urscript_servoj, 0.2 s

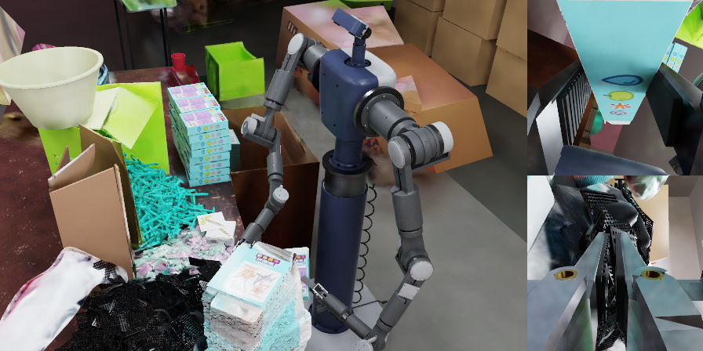R joints -56 109 8 -47 -80 28 27, 543 253 91, 71 70 -8, 6 5 100, 4. L joints -80 -77 104 -38 -130 87 41, 245 216 -101, 36 -93 8, 34 21 92, 35. Camera 869 1473 1329, -28 -78 -56, -94 34 0
servoj([-0.9794, 1.9098, 0.1445, -0.8133, -1.3895, 0.4924, 0.4733]) # right
rq_move(242) # right
servoj([-1.4030, -1.3362, 1.8109, -0.6564, -2.2687, 1.5202, 0.7213]) # left
rq_move(137) # left

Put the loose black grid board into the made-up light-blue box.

servoj([-0.9788, 1.8870, 0.1713, -0.8831, -1.2902, 0.4820, 0.3537]) # right
rq_move(255) # right
servoj([-1.3949, -1.3330, 1.8124, -0.6789, -2.2736, 1.5103, 0.7080]) # left
rq_move(147) # left
